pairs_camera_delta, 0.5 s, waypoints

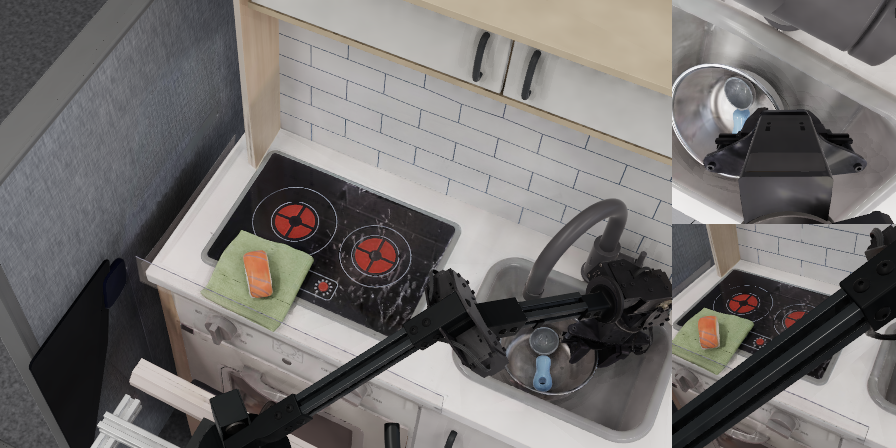R 311 158 1287, -23 54 81, 97 14 18, 33. Camera 1190, 2 -55 -83

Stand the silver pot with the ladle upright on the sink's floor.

position x=+6 y=-9 z=-39 rotation rx=+0.0 ry=-0.6 rz=-0.6 grip=+23
